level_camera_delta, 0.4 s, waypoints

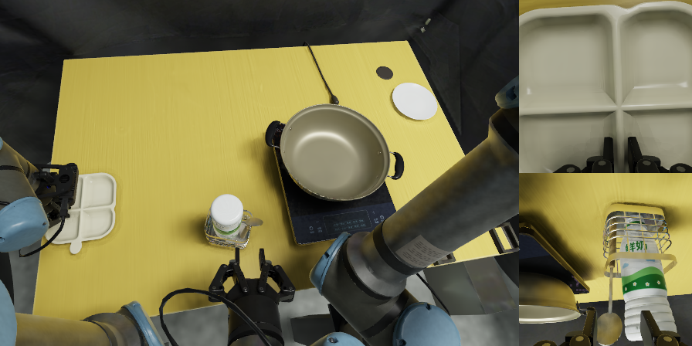R 32 576 106, -3 59 81, -100 -4 -1, 40. L -401 742 234, 0 100 0, 13 0 -99, 15. Camera 762, 8 90 43, 100 -9 0

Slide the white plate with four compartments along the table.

R500500500500500500501 L511490485500470500485
